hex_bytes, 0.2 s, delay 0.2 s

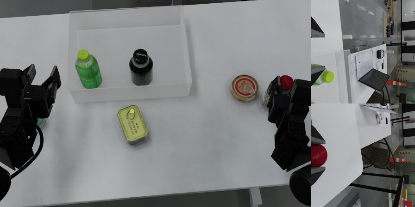R 333 863 430, 20 37 91, 98 0 -21, 38. L -261 778 419, 8 37 92, 100 -1 -8, 47. Camera 992, 0 92 40, 100 0 0

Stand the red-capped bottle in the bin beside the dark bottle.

8E87FB792800800800CB68008008008008008008CF
